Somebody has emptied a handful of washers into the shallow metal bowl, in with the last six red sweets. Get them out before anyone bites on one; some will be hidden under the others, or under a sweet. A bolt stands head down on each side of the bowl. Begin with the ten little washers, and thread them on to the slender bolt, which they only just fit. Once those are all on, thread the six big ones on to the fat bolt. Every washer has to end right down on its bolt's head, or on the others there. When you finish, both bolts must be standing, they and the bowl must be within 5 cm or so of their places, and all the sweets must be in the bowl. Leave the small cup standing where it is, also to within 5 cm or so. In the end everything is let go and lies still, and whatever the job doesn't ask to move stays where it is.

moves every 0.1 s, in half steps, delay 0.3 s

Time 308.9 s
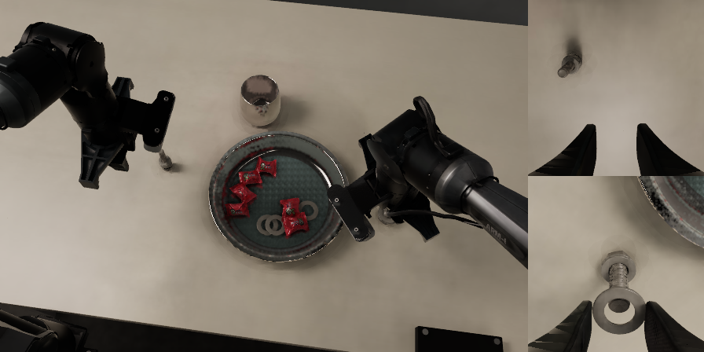C566 R554666319521597512454499589035 L453657331500600499483499401027

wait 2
R502504504
R505508505
R507510507
R509510507
R511512507
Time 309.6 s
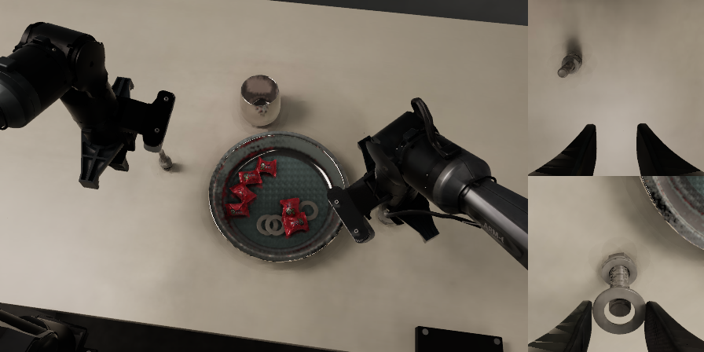C566 R554667319521597512453499588035 L453657331500600499483499401027

R513510506
R511510507
R511508507
R509506505
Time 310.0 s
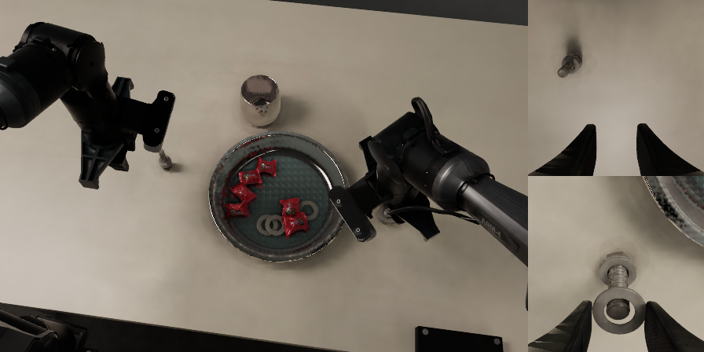C566 R555669320521597512453499588035 L453657331500600499483499401027

R509506505
R509506505
R506506503
R504502501
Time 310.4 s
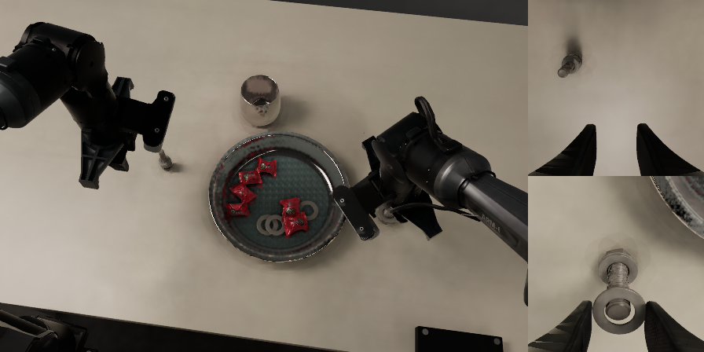C566 R556670320521597512453499588035 L453657331500600499483499401027

R502504500
R500506500
R500510500
R500514500
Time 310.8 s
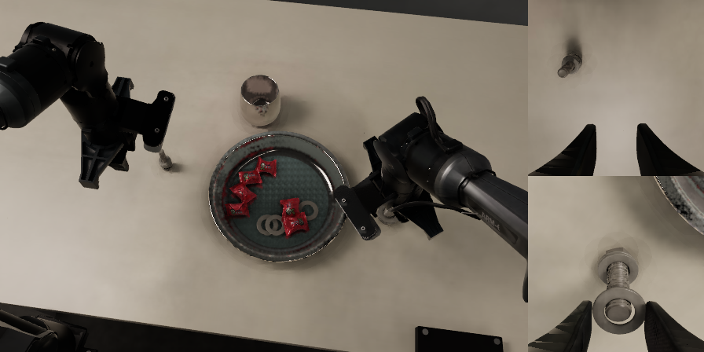C566 R557671321521597512453499588035 L453657331500600499483499401027

R500510500
R500504500
hold
hold
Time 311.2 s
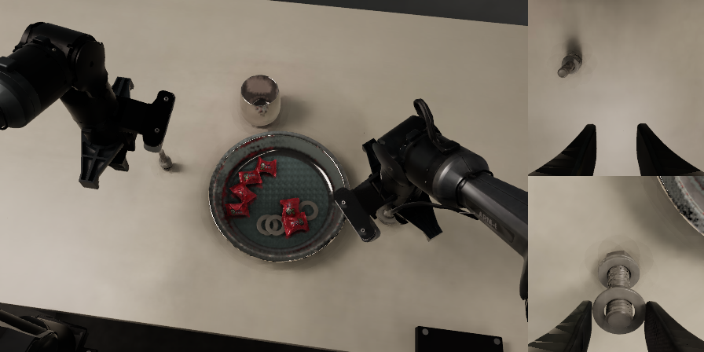C566 R557672321521597512453500588035 L453657331500600499483499401027

hold
R500506500
R500514502
R500522502
R500528500
R500526500
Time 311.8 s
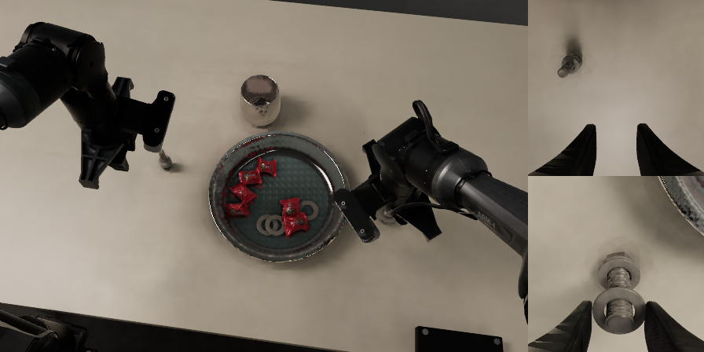C566 R557673321521597512453500588035 L453657331500600499483499401027

R500524500
R498516500502500500514
R498508500502500500508
hold
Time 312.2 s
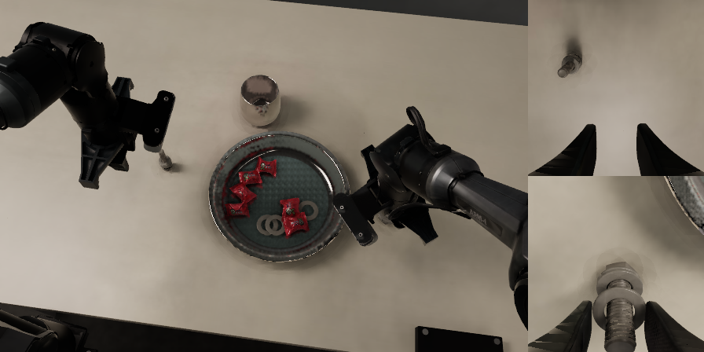C566 R557678321521597512453500588035 L453657331500600499483499401027

hold
hold
hold
hold
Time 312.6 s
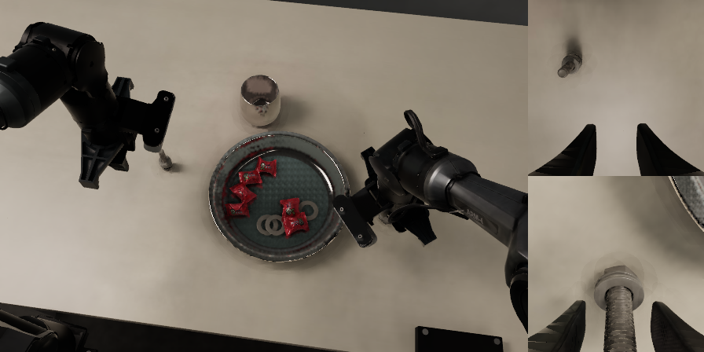C566 R557679321522597513453499588044 L453657331500600499483499401027

R489482495
R478466489
R460448483
R445436479
R427454481497506508500
R418474486494508513500
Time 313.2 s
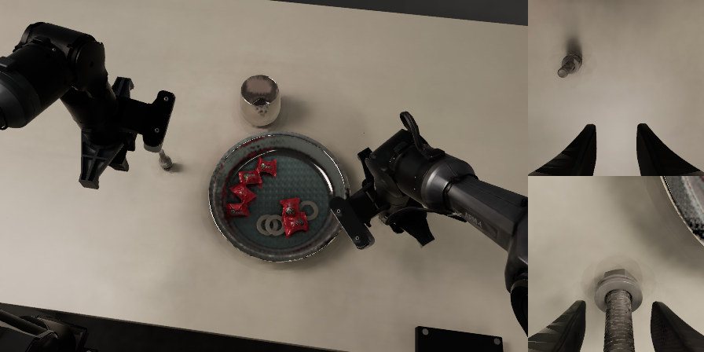C566 R555677320522597513452499588044 L453657331500600499483499401027

R420490490494508515500
R418500492492508515500
R414506491492508515500
R419506494492506513500
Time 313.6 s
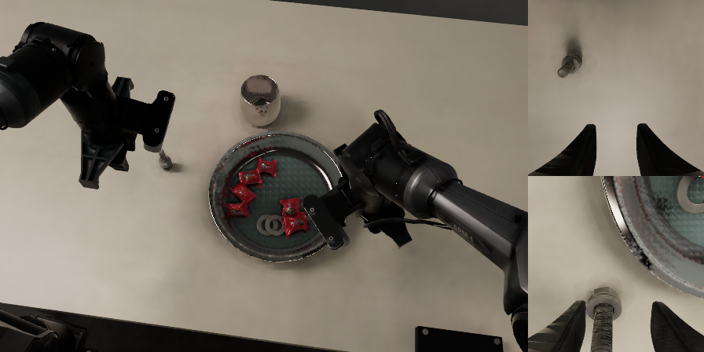C566 R544671318519597512453498588044 L453657331500600499483499401027

R416506492492506513500
R416506492490506513500
R421504494492506513500
R445502495493506511500
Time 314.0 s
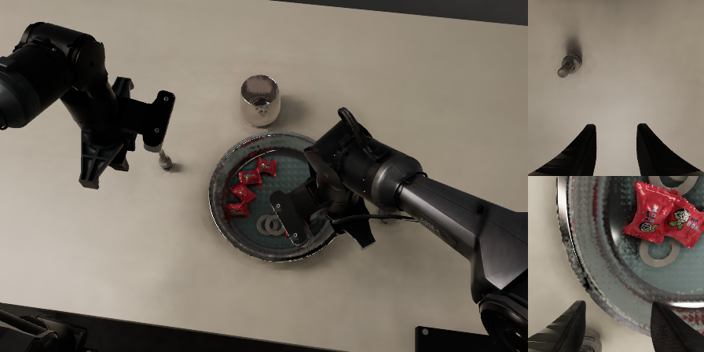C566 R531672317512599509455497589044 L453657331500600499483499401027

R455500494493504509500
R459500495493504507500
R457498497495504507500
R463498497495504507500
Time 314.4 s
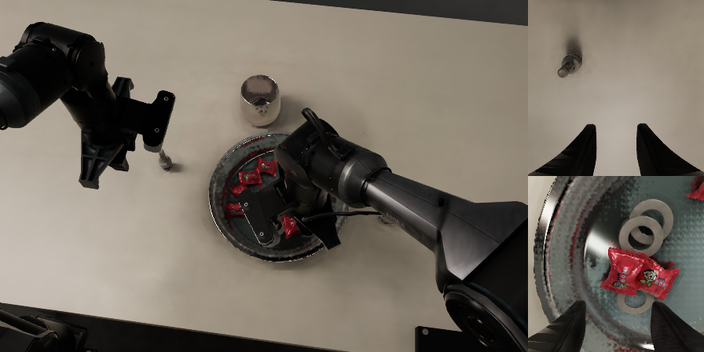C566 R520674317506600505457498590044 L453657331500600499483499401027

R469496496497504506500
R473496495497504504500
R475496497497502504500
R475496497497502504500
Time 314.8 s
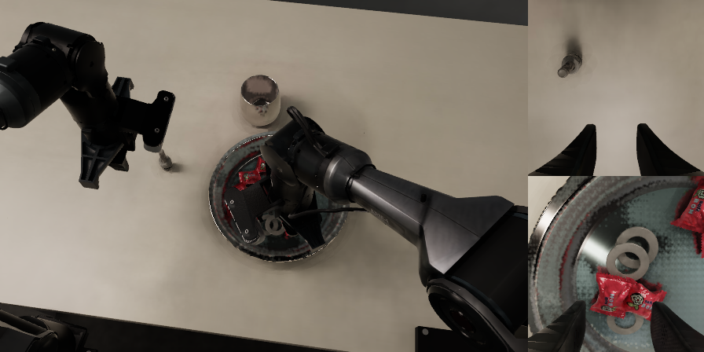C566 R514675316503600503458498591044 L453657331500600499483499401027

R477496497497502504500
R481494496497502504500
R485494496
R492494497
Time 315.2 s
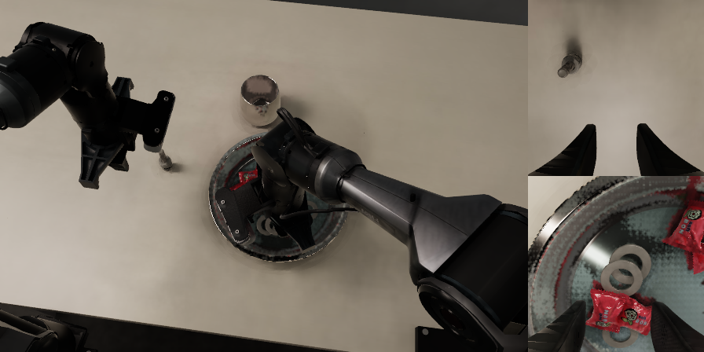C566 R511676316502600503459498591044 L453657331500600499483499401027

R494494497
R494492499
R494494499
R496494499
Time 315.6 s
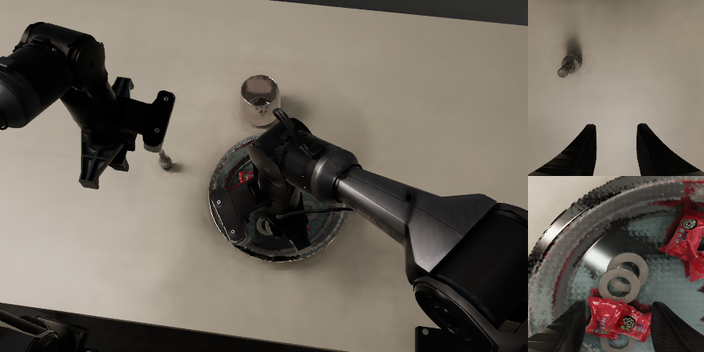C566 R510676316501600502459498591044 L453657331500600499483499401027

R498496498
hold
hold
hold
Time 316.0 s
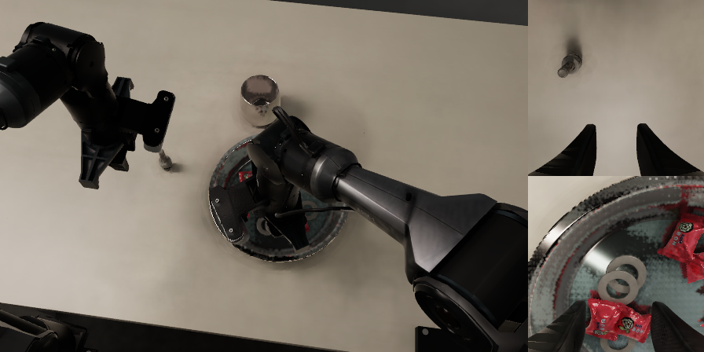C566 R509675316500600502460499592044 L453657331500600499483499401027

hold
R500510500500496500500
R498520500500492500500
R498528502500490500500
R498534502500490500500
R498534500500492500500
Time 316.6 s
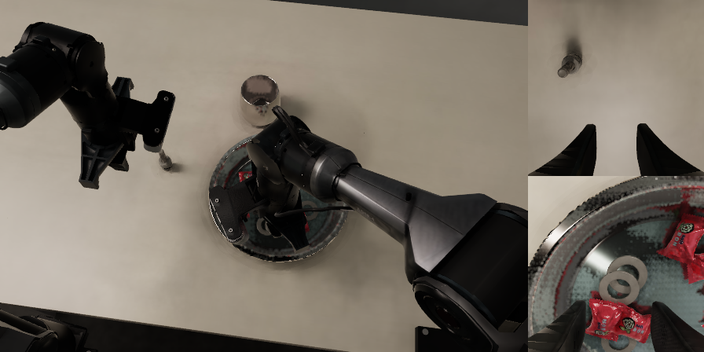C566 R509675316500600501460499591044 L453657331500600499483499401027

R500536500
R500536500
R500536500
R500530500
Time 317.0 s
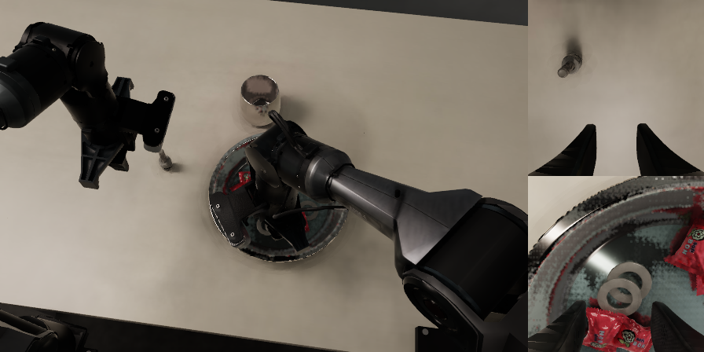C566 R509680316501600500456500590044 L453657331500600499483499401027

R500524498
R500518498
R500516498
R500514498
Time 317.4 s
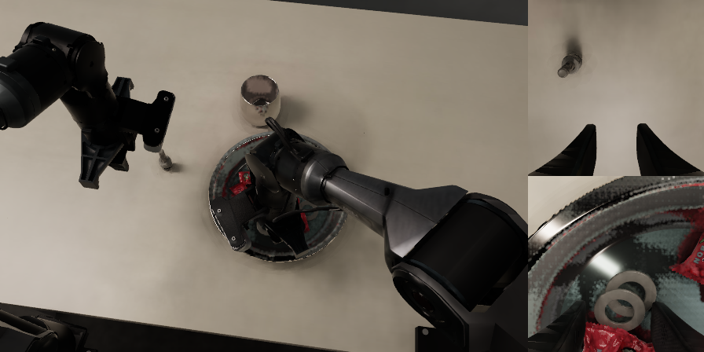C566 R509684316501600500456501590044 L453657331500600499483499401027

R500514498
R500512498
R502510498
R502512498
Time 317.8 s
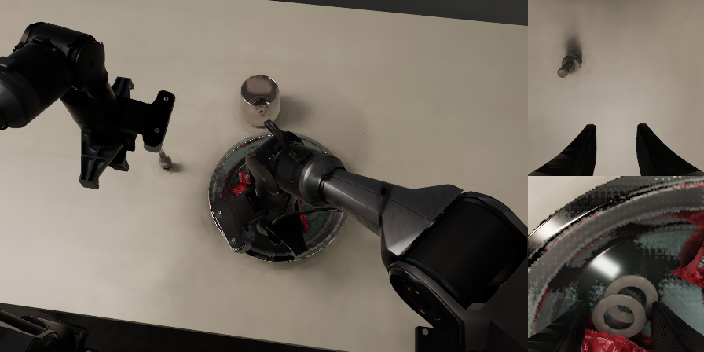C566 R509685316501600500456500590044 L453657331500600499483499401027

R502512498
R502510498500498500485
R501510496500500500485
R505510493498500498492
R507508493498500498494
R507508493498500498494
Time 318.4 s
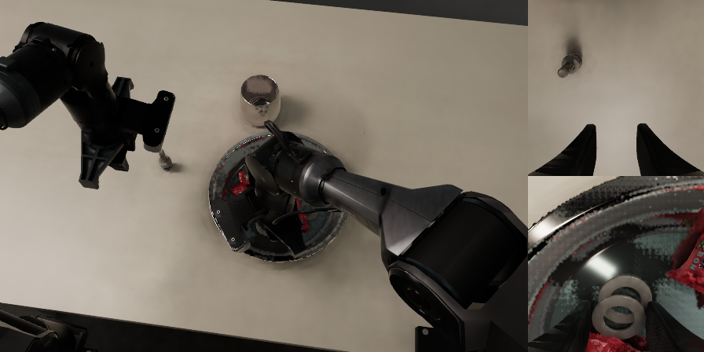C566 R508685317500600502455498589036 L453657331500600499483499401027

R507508493498500496494
R507508493498500496504
R507508493
R503502496
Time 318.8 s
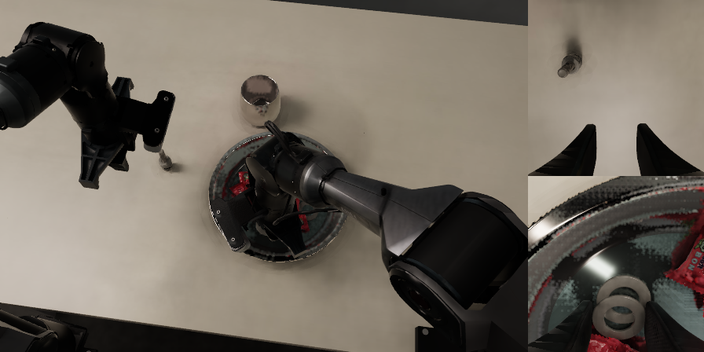C566 R508686317499600502455498589035 L453657331500600499483499401027

R500496498
R498492500
R494486503
R496472502
R496458502
R497460504
R495466507
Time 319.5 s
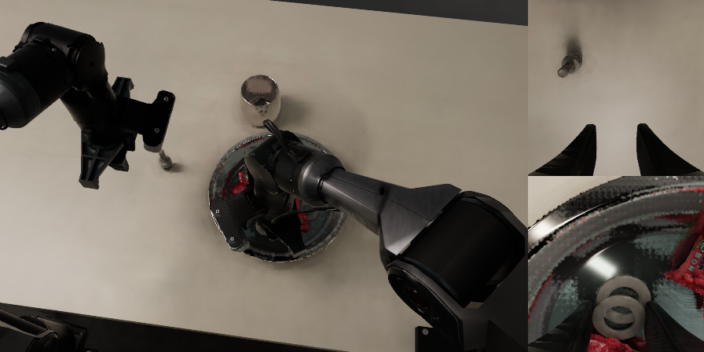C566 R508685317500600501455499589035 L453657331500600499483499401027

R495470509
R495474511
R495474511
R495474511
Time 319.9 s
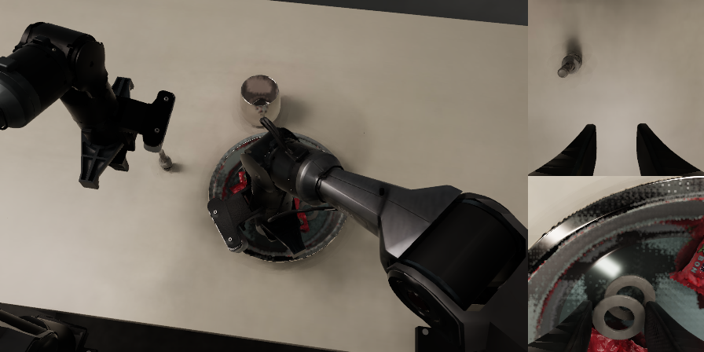C566 R508684316502600499454502589035 L453657331500600499483499401027

R495480509
R499488506
R500496504
hold
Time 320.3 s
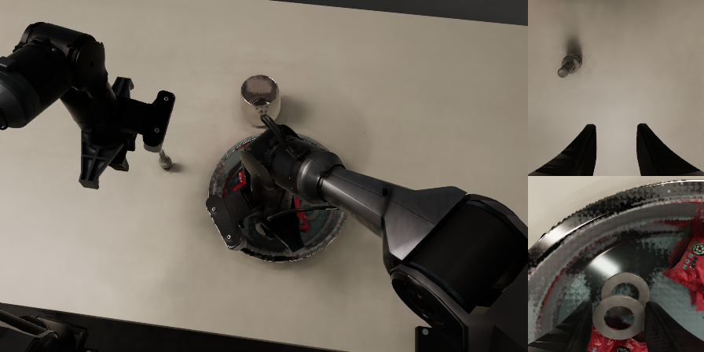C566 R507681316501600500455500589035 L453657331500600499483499401027

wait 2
R512468500503500496500
R522438499505500489500
R548436498506500485500
R570450497506500485500
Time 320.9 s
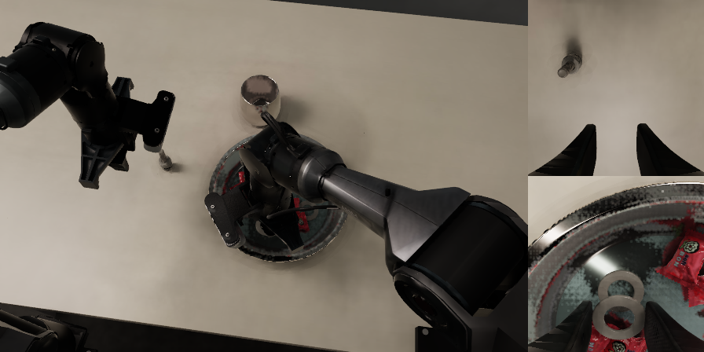C566 R507680317501600501455500589035 L453657331500600499483499401027

R574472497504500485500
R586486497504500485500
R590492497504500483500
R586494495504498485500
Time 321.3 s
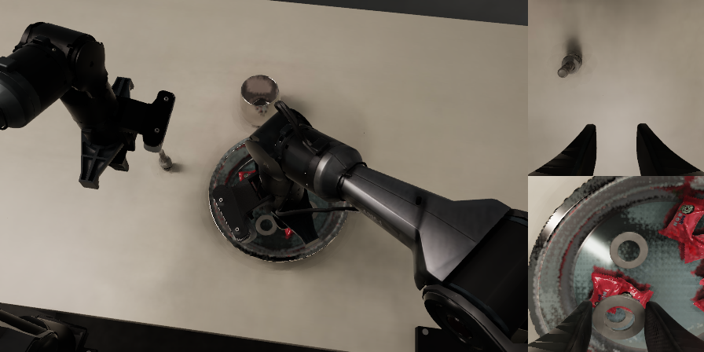C566 R514670317506600505455498589035 L453657331500600499483499401027

R586492497504498485500
R588492497504498485500
R583492500504498485500
R578494498504498485500
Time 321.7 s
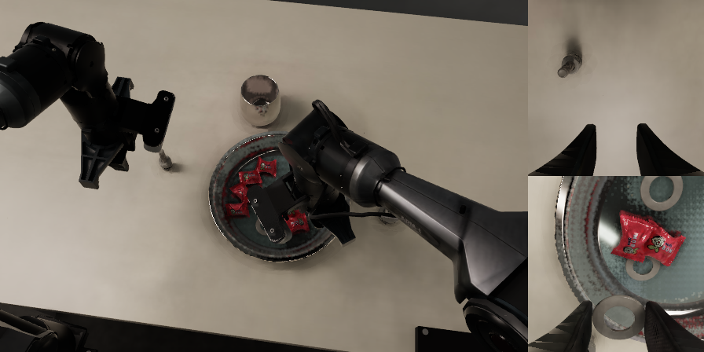C566 R527667317514599508456499590035 L453657331500600499483499401027

R570494499502496488500
R564496498503496490500
R554498497501496492500
R542500497501498492500
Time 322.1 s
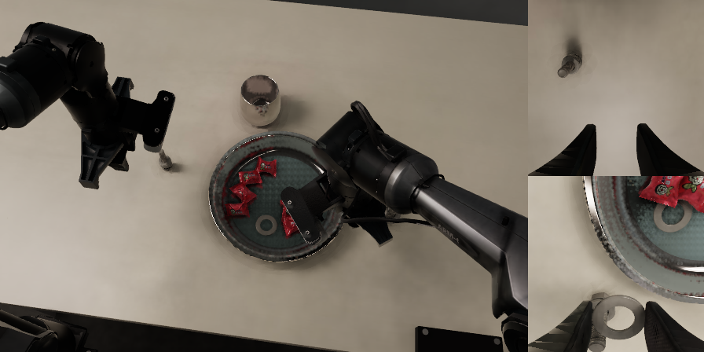C566 R540665317521597511456500590035 L453657331500600499483499401027

R531508502
R523514505
R519518506
R513518506
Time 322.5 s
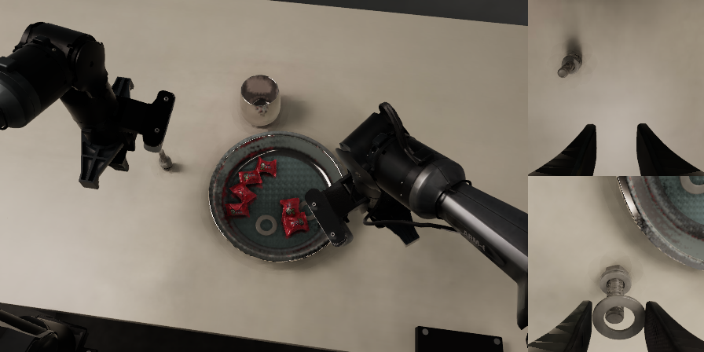C566 R548663317526596512455501590035 L453657331500600499483499401027

R513518506
R513520506
R515524506
R513522504
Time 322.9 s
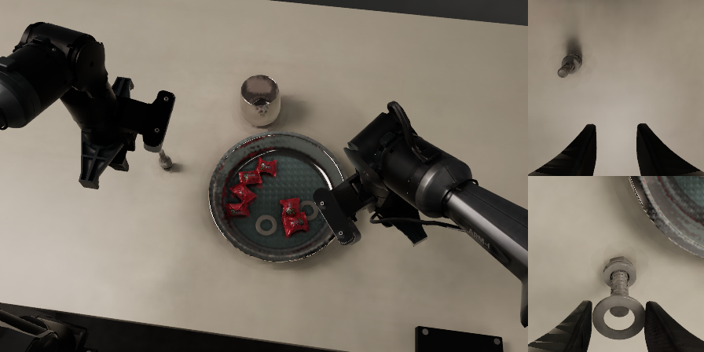C566 R550664317527596512456501590035 L453657331500600499483499401027

R508520501
R506516499
R504514498
R504514498
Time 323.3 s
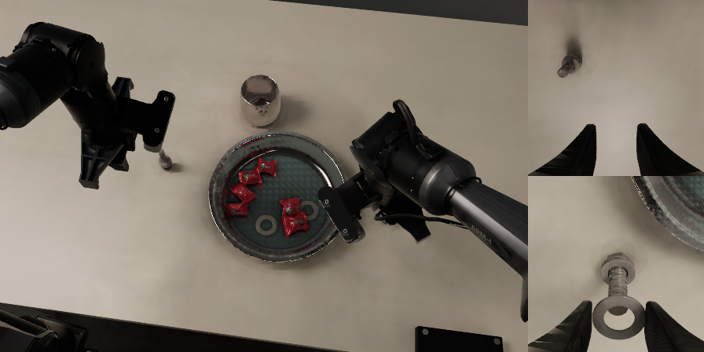C566 R552665318526596513456500590035 L453657331500600499483499401027

R504514498
R504512498
R502508500
hold
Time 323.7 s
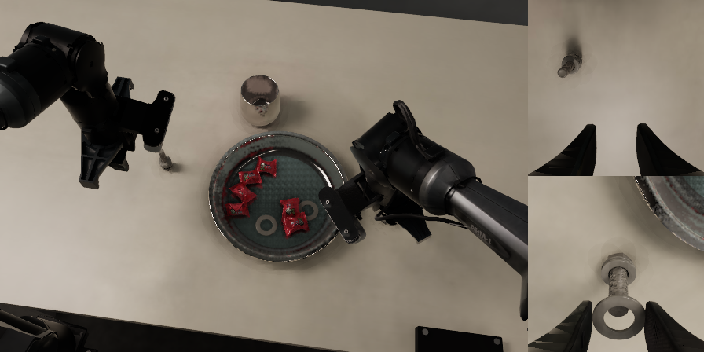C566 R552666318527596512456501590035 L453657331500600499483499401027

hold
hold
hold
R504504501
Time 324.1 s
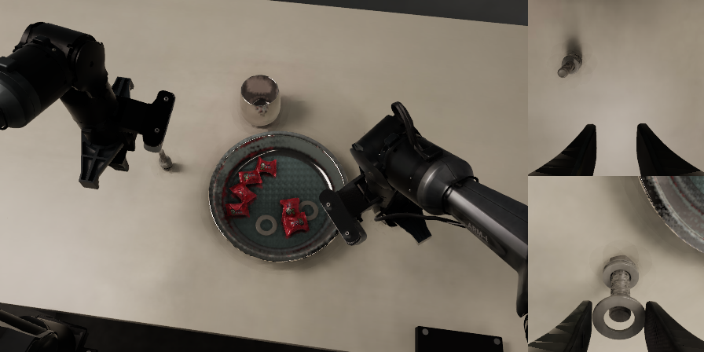C566 R553667318527596512455502589035 L453657331500600499483499401027

R507508505
R509510507
R509510507
R511510507
R509508505
R506506503
R506506503
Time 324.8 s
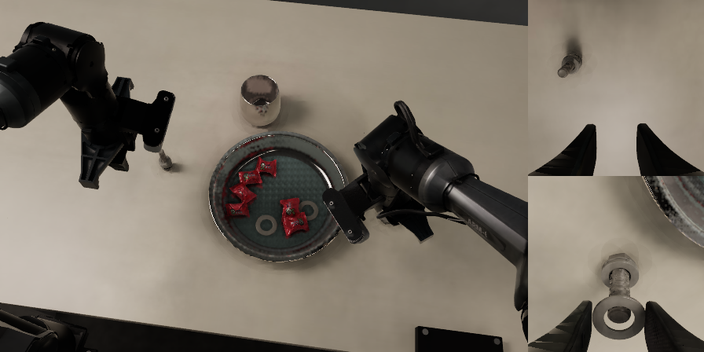C566 R554669319527596512455502589035 L453657331500600499483499401027

R506506503
R507508505
R507508505
R507506505
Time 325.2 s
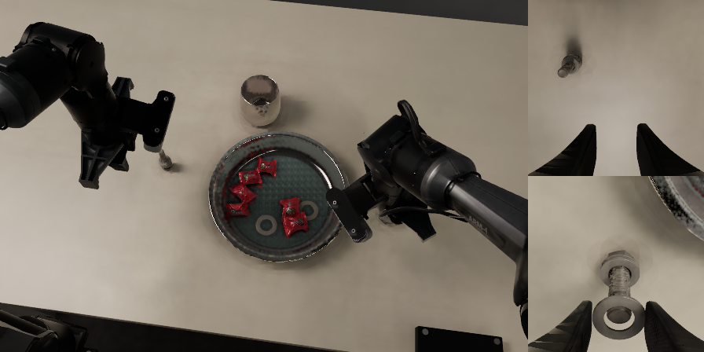C566 R556670320527596512455502589035 L453657331500600499483499401027

R504504501
hold
R500504500
R500508498
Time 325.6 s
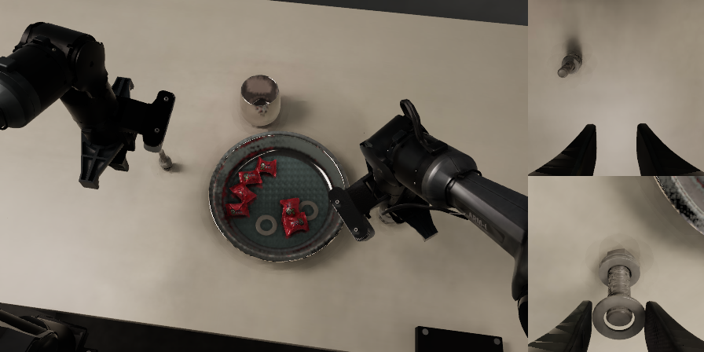C566 R556671320527596512455502589035 L453657331500600499483499401027

R500512498
R498514498
R498510500
R498504500
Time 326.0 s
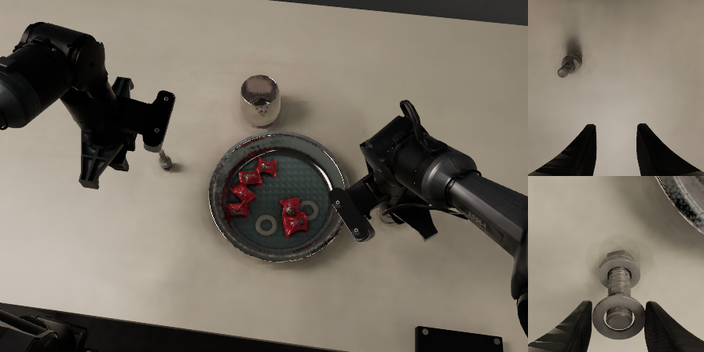C566 R557672320526596512454502589035 L453657331500600499483499401027

hold
hold
hold
R498506498
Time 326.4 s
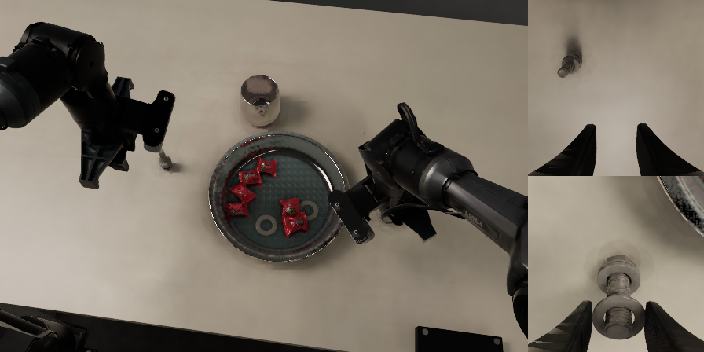C566 R556673321526596512454502589035 L453657331500600499483499401027

R496512499
R496520499
R496524500
R498524500
R498522498
R496514499500498502514
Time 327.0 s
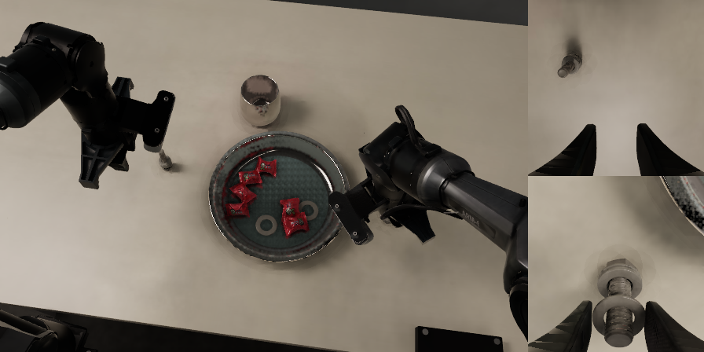C566 R557675320527596511455502589035 L453657331500600499483499401027

R496506499500498502508
R496502500
hold
hold
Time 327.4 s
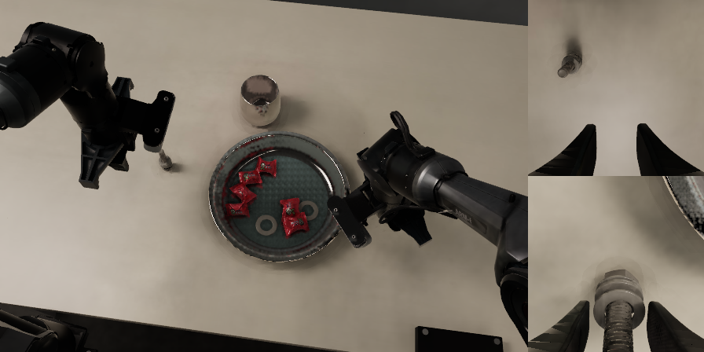C566 R557678321526596512454501589042 L453657331500600499483499401027

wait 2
R489480493
R480460488
R455446481
R435436478499502504500
R417456482497504508500
